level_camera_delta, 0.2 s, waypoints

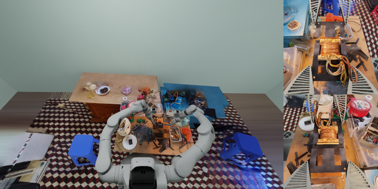R 332 1179 604, -57 82 5, 9 1 100, 99. L 168 1174 616, 48 88 -5, -9 -1 -100, 97. Camera 1460, 1 76 65, 100 -2 0

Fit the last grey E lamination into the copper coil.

R500500500500500500497 L507503500500500500498
